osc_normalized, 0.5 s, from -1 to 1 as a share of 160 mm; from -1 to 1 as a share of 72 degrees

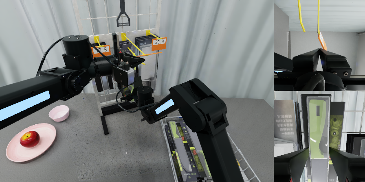R 561 -2 261, 95 29 -11, -30 96 0, 41. L 358 -32 517, 31 -95 -2, 2 -1 100, 0. Camera -57 3 709, 80 -4 -60, -6 -100 -1

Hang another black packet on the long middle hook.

[0.000, -0.001, 0.000, 0.000, 0.001, 0.005, -0.57, 0.000, 0.000, 0.000, 0.000, 0.000, 0.000, 1.00]
